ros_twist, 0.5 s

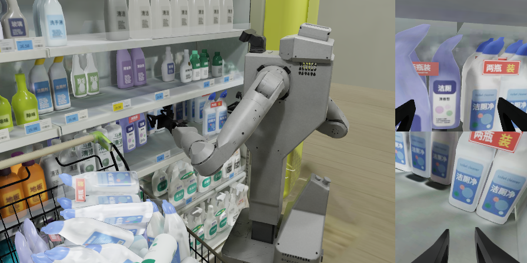R 328 -293 427, 98 1 -18, 5 -98 18, 27. L 595 133 489, 89 -39 23, -41 -91 4, 87. Camera -272 1676 1031, 35 -87 -34, -93 -38 0

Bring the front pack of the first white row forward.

right_twist: {linear: {x: 0.000, y: 0.000, z: 0.000}, angular: {x: 0.00, y: 0.00, z: 0.00}}
right_gripper: {position: 0.027}
left_twist: {linear: {x: 0.084, y: -0.117, z: -0.001}, angular: {x: 0.00, y: 0.03, z: -0.11}}
left_gripper: {position: 0.089}
